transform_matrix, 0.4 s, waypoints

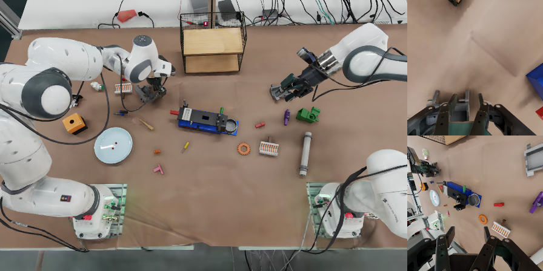R 384 -271 254, -21 60 -77, 1 -79 -61, 60. L 537 282 45, -5 4 -100, -75 -67 1, 44. Camera -57 34 1055, 33 2 -94, -1 -100 -2
right matrix: 0.979 0.009 -0.206 0.384 0.134 -0.789 0.600 -0.271 -0.157 -0.614 -0.773 0.254; gripper: 0.060
left matrix: 0.664 -0.746 -0.049 0.537 -0.745 -0.666 0.042 0.282 -0.064 0.009 -0.998 0.045; gripper: 0.044

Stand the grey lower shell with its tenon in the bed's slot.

right matrix: 0.979 0.010 -0.205 0.384 0.134 -0.789 0.599 -0.271 -0.156 -0.614 -0.774 0.254
left matrix: 0.662 -0.749 -0.030 0.538 -0.748 -0.663 0.038 0.282 -0.048 -0.003 -0.999 0.020
